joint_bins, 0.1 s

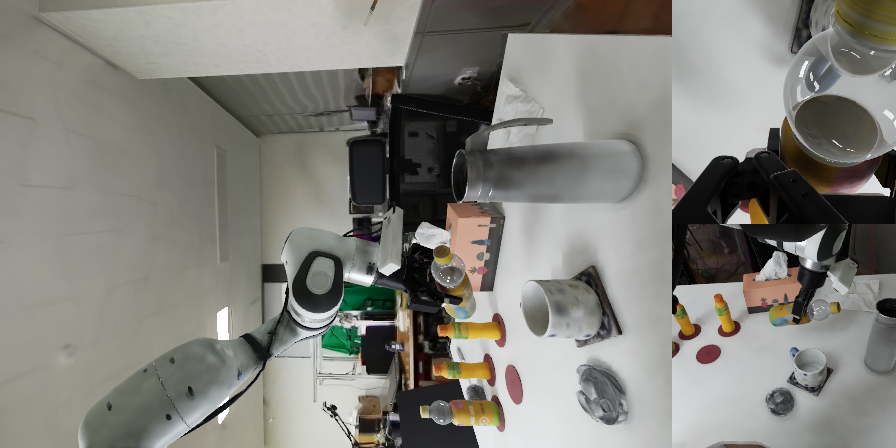R joints -43 31 28 -111 1 130 -94, 573 -127 196, -6 27 -96, -96 24 13, 61. Camera 102 -614 386, 81 58 7, 5 6 -100

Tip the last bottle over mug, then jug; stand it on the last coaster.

121 131 132 125 141 127 121 63
